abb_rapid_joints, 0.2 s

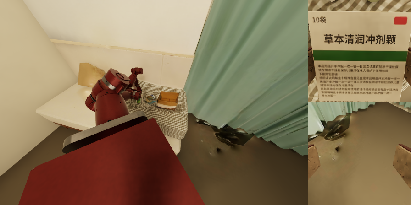R joints 118 -77 -87 -77 18 54 -10, 603 -392 155, 80 3 -60, 3 -100 0, 74. L joints 50 49 -122 -45 -15 110 45, 227 803 106, 0 -24 -97, 2 -97 24, 74. Base. Head 63 45. Camera 39 67 794, 32 60 -73, 89 -45 2
T_ROB_R: MoveAbsJ [118.4,-76.9,-86.8,-76.8,18.4,53.7,-9.5], vmax, fine, tool0;
T_ROB_R: g_MoveTo 74.0;
T_ROB_L: MoveAbsJ [49.9,49.2,-121.6,-45.1,-14.8,110.2,45.5], vmax, fine, tool0;
T_ROB_L: g_MoveTo 74.0;
Set_base [0.0,0.0,0.0];
Set_head [63.0,44.9];

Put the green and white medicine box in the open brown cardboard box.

T_ROB_L: MoveAbsJ [50.3,49.5,-121.9,-45.6,-14.8,109.9,45.5], vmax, fine, tool0;
T_ROB_L: g_MoveTo 34.5;
Set_head [62.8,44.9];
